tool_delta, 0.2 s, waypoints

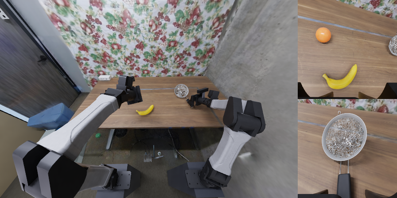R 397 601 528, -36 47 81, 92 3 39, 74. L -79 426 383, 20 67 72, 95 -30 1, 50. Camera 634, -1 73 69, 100 2 0

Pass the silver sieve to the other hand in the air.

R500499520501501499499 L500500500500500500499
